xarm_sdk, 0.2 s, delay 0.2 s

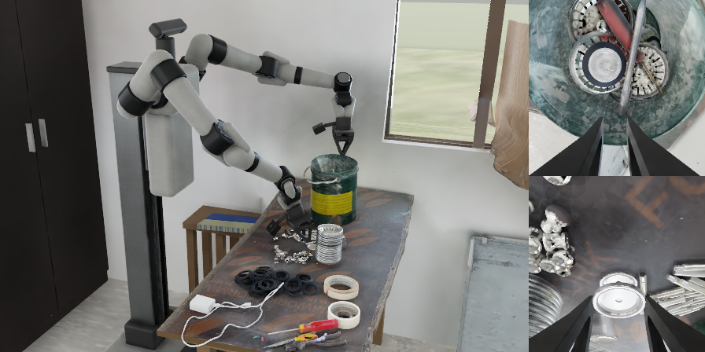R 427 87 48, 28 25 -93, -64 77 1, 40. L 480 369 266, 0 0 -100, -37 93 0, 19. Camera 908 -1658 924, -32 88 -34, 94 34 0
right.set_servo_cartesian([427.3, 87.5, 47.9, 179.5, 22.2, -140.3])
right.set_gripper_position(377)
left.set_servo_cartesian([480.2, 368.8, 265.9, -179.7, 0.1, -158.5])
left.set_gripper_position(178)

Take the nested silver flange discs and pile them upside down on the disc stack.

right.set_servo_cartesian([421.8, 82.3, 70.5, 167.7, 21.5, -148.7])
right.set_gripper_position(318)
left.set_servo_cartesian([463.0, 328.2, 271.7, -172.7, -5.3, -151.4])
left.set_gripper_position(190)
